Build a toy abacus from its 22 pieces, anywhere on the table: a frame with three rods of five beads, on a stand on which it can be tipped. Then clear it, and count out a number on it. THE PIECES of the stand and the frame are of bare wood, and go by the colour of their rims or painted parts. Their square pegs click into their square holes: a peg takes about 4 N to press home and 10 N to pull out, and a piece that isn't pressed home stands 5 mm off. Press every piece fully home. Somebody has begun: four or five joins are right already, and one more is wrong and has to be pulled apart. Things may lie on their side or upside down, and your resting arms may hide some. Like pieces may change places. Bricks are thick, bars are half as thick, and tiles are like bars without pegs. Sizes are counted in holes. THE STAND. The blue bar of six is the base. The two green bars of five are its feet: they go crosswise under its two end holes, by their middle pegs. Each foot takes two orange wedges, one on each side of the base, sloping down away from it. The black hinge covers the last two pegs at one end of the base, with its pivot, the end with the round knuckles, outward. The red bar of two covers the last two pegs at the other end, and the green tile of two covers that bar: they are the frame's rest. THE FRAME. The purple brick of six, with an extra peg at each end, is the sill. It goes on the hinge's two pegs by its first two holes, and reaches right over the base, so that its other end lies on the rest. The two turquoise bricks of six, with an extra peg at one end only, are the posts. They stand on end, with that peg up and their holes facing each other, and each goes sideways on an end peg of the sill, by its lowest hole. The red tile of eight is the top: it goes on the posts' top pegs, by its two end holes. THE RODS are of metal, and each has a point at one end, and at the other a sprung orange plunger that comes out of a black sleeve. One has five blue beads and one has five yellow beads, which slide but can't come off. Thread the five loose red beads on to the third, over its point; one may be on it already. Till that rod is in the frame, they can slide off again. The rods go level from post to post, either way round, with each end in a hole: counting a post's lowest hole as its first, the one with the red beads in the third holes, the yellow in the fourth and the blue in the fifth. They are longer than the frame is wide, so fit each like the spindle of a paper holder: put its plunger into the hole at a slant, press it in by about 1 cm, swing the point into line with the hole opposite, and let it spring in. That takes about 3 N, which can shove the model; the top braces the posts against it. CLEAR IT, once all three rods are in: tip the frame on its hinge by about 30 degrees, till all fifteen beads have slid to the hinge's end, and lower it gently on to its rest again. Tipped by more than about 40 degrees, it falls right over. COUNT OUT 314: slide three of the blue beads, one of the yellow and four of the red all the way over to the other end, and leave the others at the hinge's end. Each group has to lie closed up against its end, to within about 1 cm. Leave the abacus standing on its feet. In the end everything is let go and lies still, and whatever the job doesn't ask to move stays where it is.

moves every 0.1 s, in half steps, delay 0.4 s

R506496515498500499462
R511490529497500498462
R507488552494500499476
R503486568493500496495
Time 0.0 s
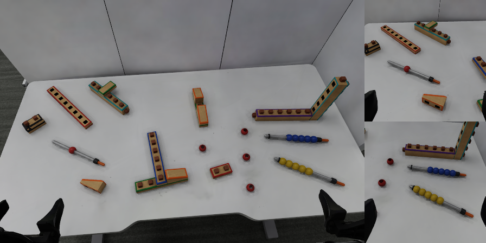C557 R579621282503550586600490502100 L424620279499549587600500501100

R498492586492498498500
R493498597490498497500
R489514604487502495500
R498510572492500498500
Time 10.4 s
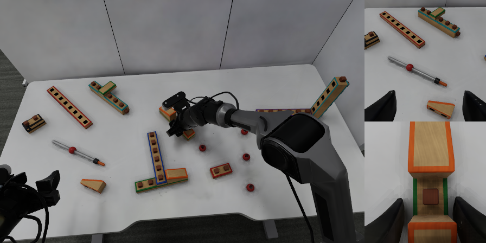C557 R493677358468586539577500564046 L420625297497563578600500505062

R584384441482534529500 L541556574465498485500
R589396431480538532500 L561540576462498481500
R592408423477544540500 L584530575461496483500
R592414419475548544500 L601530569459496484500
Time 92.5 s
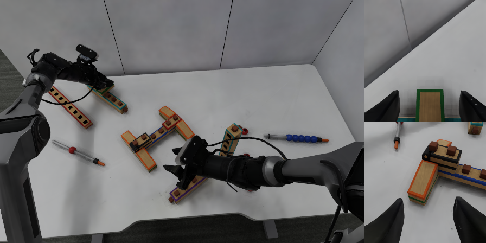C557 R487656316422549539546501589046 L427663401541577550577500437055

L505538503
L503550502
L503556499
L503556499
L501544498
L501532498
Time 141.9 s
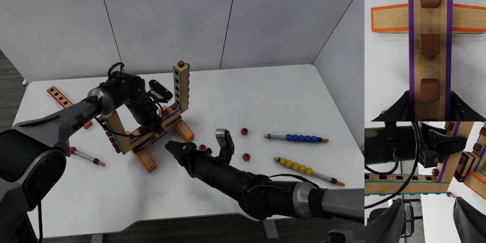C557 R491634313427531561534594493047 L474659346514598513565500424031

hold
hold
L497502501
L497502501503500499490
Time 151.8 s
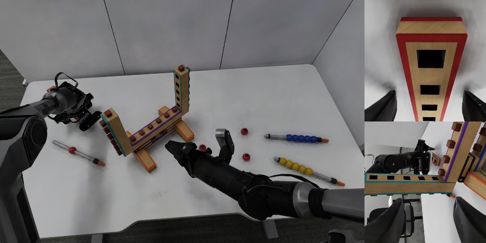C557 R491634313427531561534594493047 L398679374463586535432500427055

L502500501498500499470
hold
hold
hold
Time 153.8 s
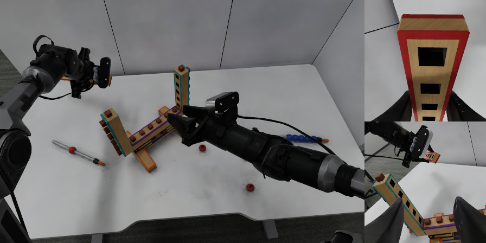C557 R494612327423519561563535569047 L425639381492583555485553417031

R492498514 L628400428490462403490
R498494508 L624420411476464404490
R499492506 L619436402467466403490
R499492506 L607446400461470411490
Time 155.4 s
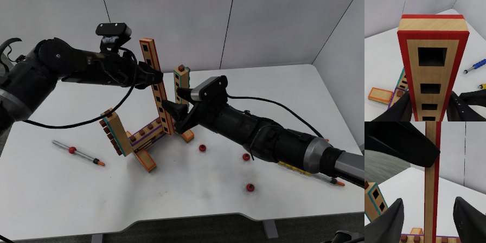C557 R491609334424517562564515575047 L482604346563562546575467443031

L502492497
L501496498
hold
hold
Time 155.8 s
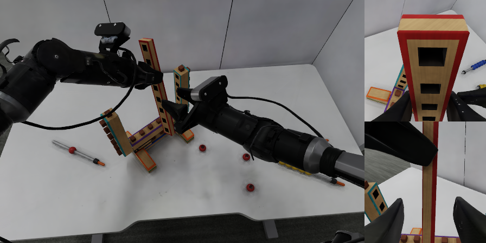C557 R491609334424517562564515575047 L482602345564561547575466443031

hold
R492502507
R484506512497502501500
R472508521
R464508528
R463508529
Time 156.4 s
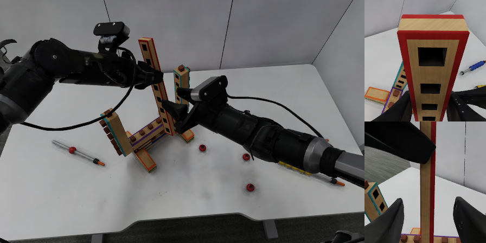C557 R491609334424517562564515575047 L482602345564561547575465443031

R464506528
R477504517
R489502508
R497500501501498498460
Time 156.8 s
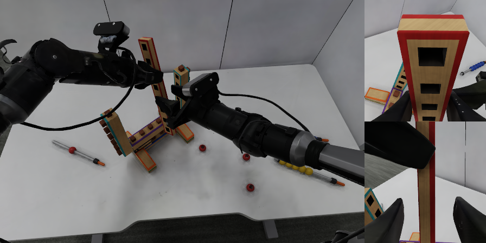C557 R486611338424518563565517574047 L482602345564561547575465443031

R500498500501498498460
R500498500500500500468
R501500498500500500485
R501500498500500500485
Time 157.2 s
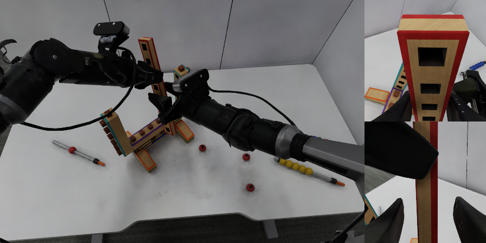C557 R483612341424518563565517574039 L482602345564561547575465443031

R500500500500500500485
hold
hold
hold
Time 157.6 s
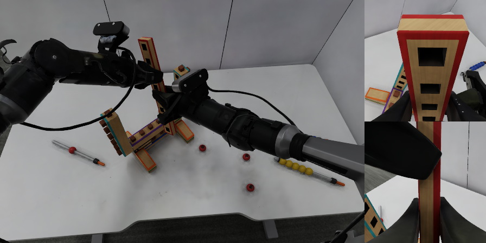C557 R482612341424518562565517574016 L482602345564561547575465444031

hold
L500500500502502501516
L500500500500502500516
L500500500500500500514
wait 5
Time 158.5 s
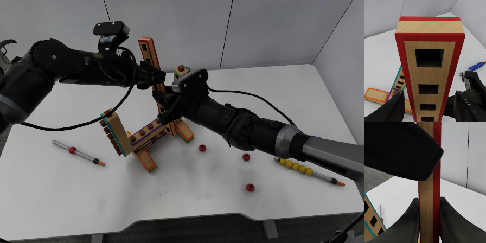C557 R482612341424519562565517574016 L482601345564560547575465444045

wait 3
L483486493
L468472484
L460464461493492501500
L457460446484484500500
L462466442473468499500
L467476440467456497500
L469480448469444494500
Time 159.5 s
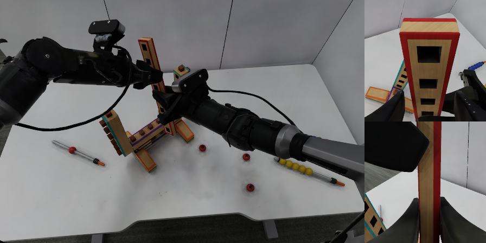C557 R482612341424519562565517574016 L480599343564560548575465444046

L470478456471436490500
R507490492512498495490 L468470468479430484500
R512482484522496489490 L466462474485428478500
R520474472538494478490 L464452482493428471500
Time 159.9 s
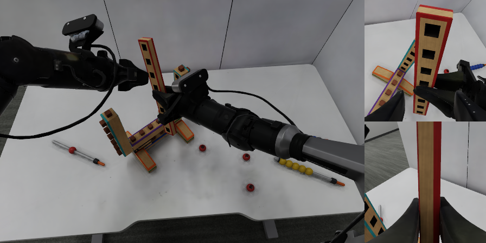C557 R482612341424519562565517574016 L474593334555566551583458463046

R529462466550492473490 L463444484499430465500
R533456457565490463490 L463440488505436462500
R535452453574490459490 L466440490508442461500
R529456461582490452490 L470444492509452464500
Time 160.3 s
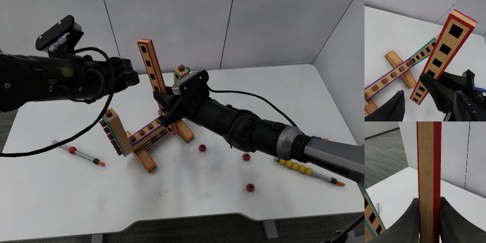C557 R483612340424518562565510576016 L469588328540568561586449501046

R522458473586492450490 L473448494510460466500
R506464497585496447490 L479458497509470473500
R494470515586500445490 L483464497508476477500
R475476541583502446490 L488478500505486487500
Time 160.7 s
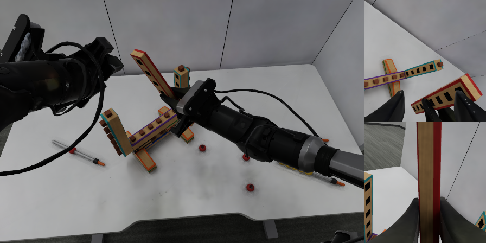C557 R488605334423512563558471576016 L465579326529559575568432527046

R457482561581502447490 L493488501503492495500
R448496567571504451490 L495494502
R448504567565504454490 L497496501
R456512558556504462490 L496496500
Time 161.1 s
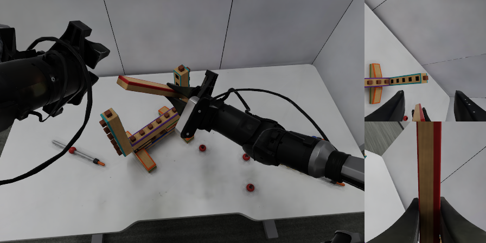C557 R489601334423506564538424553016 L462572325524551582552421534046

R463516550548504467490 L496496500
R473522531532504479490 L497498501
R480528514520504488490
R487522502509502496490
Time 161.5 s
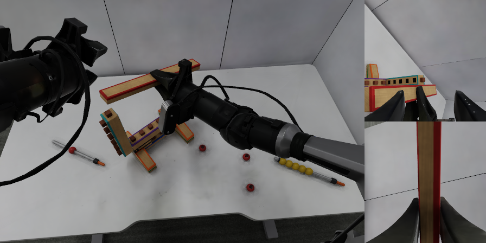C557 R480601344423502564513402518016 L462572325524550583550420534046

R491516495
R496514495
R497512496
R499508497
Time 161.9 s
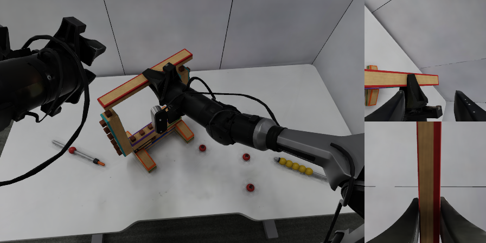C557 R476606349424500565500400501016 L461571325523550583550420534046

R499504497
R499504497
hold
hold
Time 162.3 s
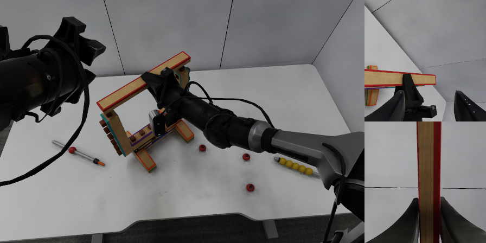C557 R475608348424499565500400499016 L461571325523550583550420534046

hold
hold
hold
hold
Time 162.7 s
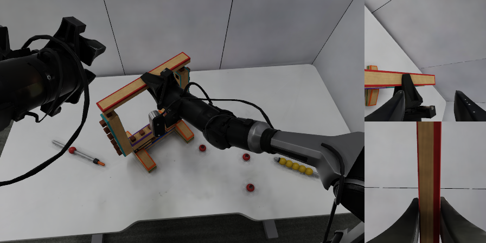C557 R475609348424499565500400499016 L461571325523550583550420534046

R499502497
R499502497
R497506496
R498508499
R498508499
R500508500
hold
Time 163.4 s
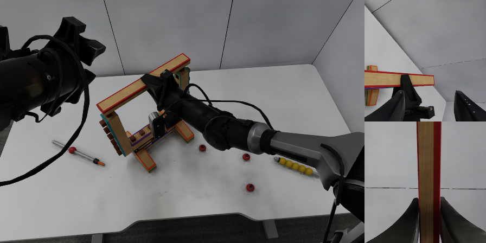C557 R475609348424499565500400499016 L461571325523550583550420534046

hold
hold
hold
R498502499
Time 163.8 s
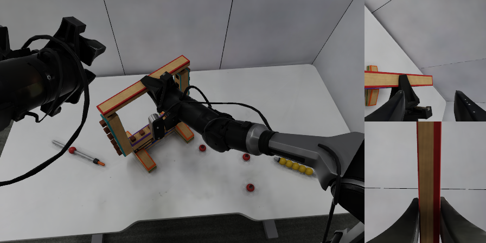C557 R474611347424499565500400499016 L461571325523550583550420534046

R498506499498500499490
R498504499
hold
R499504497
R499506497
R498508499
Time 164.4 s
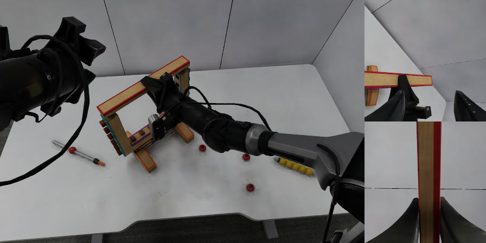C557 R474611347424499565500400499016 L461571325523550583550420534046

R500508500
R500508500
R502506501
R502504501
R500504500
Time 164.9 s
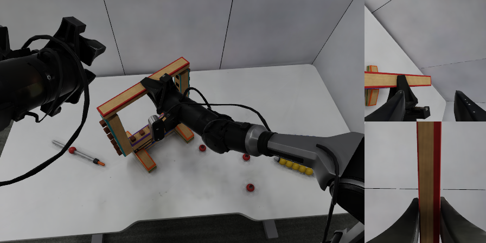C557 R474612347424500565500400500016 L461571325523550583550420534046

R500504500
hold
hold
hold
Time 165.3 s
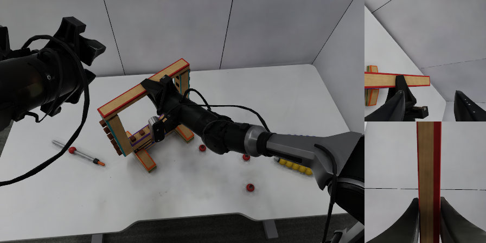C557 R474613347424500565500400500016 L461571325523550583550420534046

R503540504493500492490
R503576504487500483490
R505616498476500473490
R509658496468500463490
R514686492461500455490
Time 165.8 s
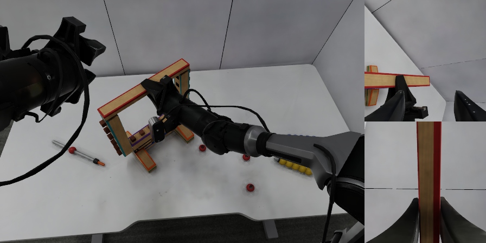C557 R474613347424500565500400500016 L461571325523550583550420534046

R519710487456500448490
R519700487457500450490
R520688486460500452490
R514630492472500468490
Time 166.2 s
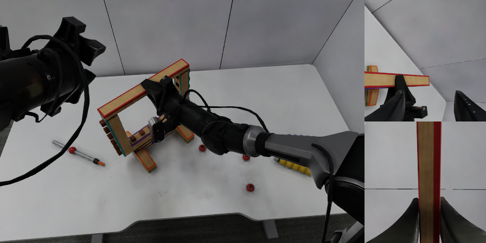C557 R474613347424499565501400500016 L461571325523550583550420534046

R506574497483500481490
R505530498493500492490
R504484500504500505490
R503492499
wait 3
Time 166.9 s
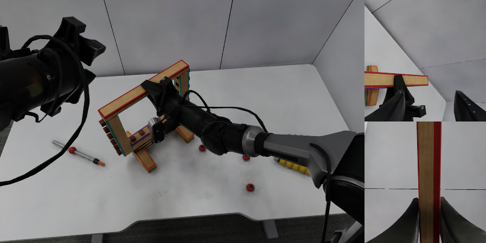C557 R474614347424500565500400500016 L461571325523550583550420534046

R502502501499500497527 L492518509495498504495
R502502501498500499527 L485536519492496507495
R502502501498500499521 L473562528484494512500
L465584533479494518500
L452606537471492518500
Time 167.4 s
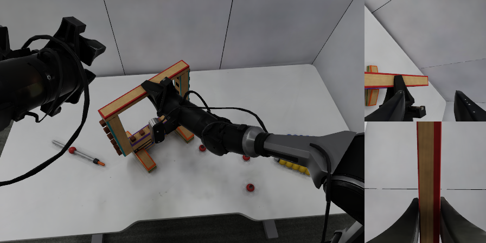C557 R474614347424500565500400500018 L461571325523550583550420534045

L440620537467490518500
R513500489 L429630533464488514500
R526496478502500501500 L424634528462488511500
R547508465497502496500 L422638520459488507500
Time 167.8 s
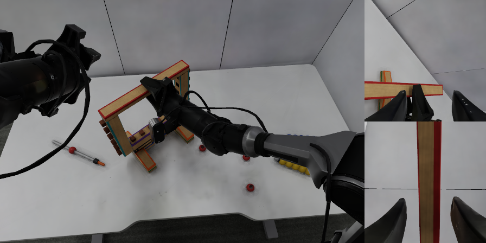C557 R474614347424500565500400500042 L455579329515558580553426543041

R562518459494504490500 L420642515459488504500
R582542461481508476500 L423646507456488501500
R595566466472510464500 L427650503454488497500
R604588467461512455500 L438656495453488494500
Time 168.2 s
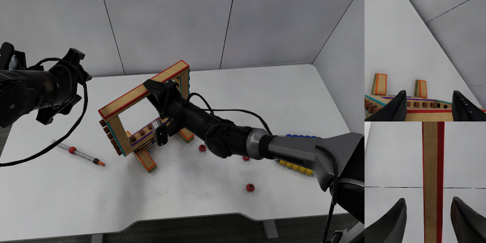C557 R477615345425502566499400502042 L443599334503573568554441561041

R607600464455514449500 L449660489449488492500
R607606457453512448512 L465660485449492492500
R608608451452512447512 L478658483448494494500
R608606444448512450506 L489646478455496495500
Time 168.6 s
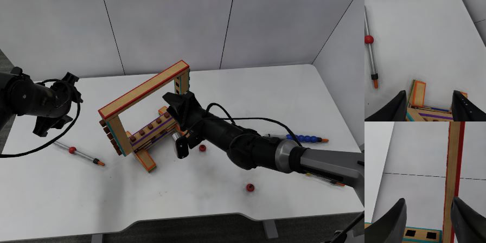C557 R490622338428519567486402512042 L429622335497588547548460578041

R606604438446510449500 L492634473459496495500
R606600434443512450500 L494612474468498496500
R608594430443512450500 L496598475474498497500
R609586424441510450500 L499578481486498497500
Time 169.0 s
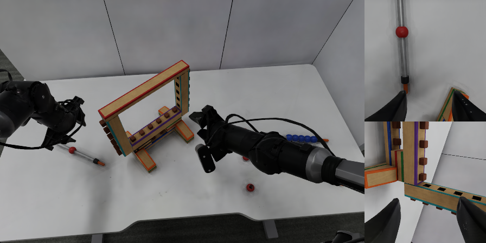C557 R508638331443554562462416538053 L423647333498598520543483588041

R606578418438510451500 L501566487492498498500
R596566414438508456500 L500542491
R587556416440508459500 L500524491
R570546425450504467500 L500512491
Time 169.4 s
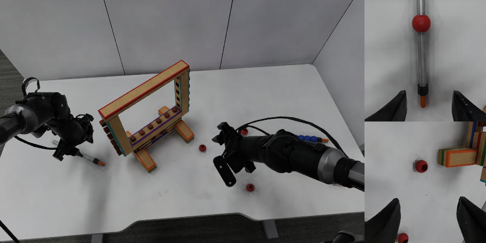C557 R526653321466583544446445563053 L422665330498600503543498590041

R558544434456504473500 L500508491
R533544457470502483500 L501508489
R516548475484500491500 L501508489
R507536483490498497500 L500508491
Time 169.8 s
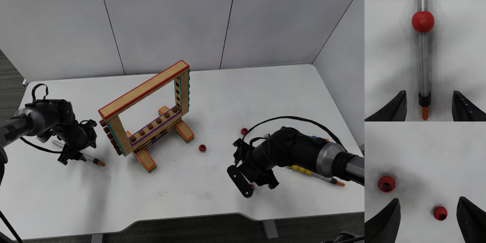C557 R542663308490598516441482579053 L422671329498600501543500590041

R500522491 L500506496
R499510497
R497506496
R498506495
